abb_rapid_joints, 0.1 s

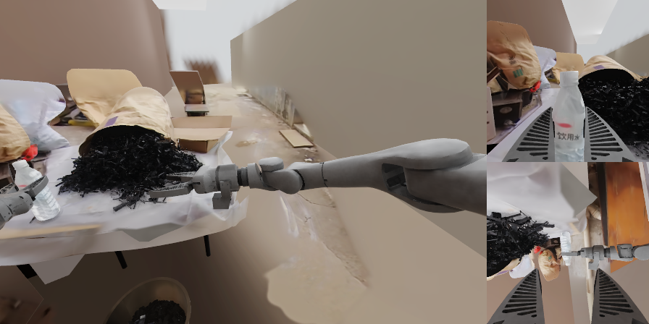R joints 36 -23 -113 -78 -87 -15 -32, 535 277 154, 4 99 -13, -99 6 12, 101. L joints 68 39 -40 -97 -42 18 -4, 572 725 143, 93 37 -7, 37 -93 0, 56. Base. Camera 32 21 490, 89 1 -46, 1 -100 -1
T_ROB_R: MoveAbsJ [35.6,-22.9,-112.6,-77.6,-87.3,-14.6,-32.2], vmax, fine, tool0;
T_ROB_R: g_MoveTo 101.0;
T_ROB_L: MoveAbsJ [67.7,38.5,-40.0,-97.1,-42.1,17.7,-4.1], vmax, fine, tool0;
T_ROB_L: g_MoveTo 55.6;
Set_base [0.0,0.0,0.0];

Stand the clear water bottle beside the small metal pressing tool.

T_ROB_R: g_MoveTo 101.8;
T_ROB_L: MoveAbsJ [67.6,38.3,-39.8,-96.9,-41.9,17.2,-4.2], vmax, fine, tool0;
T_ROB_L: g_MoveTo 45.1;
Set_base [-0.1,0.0,0.0];
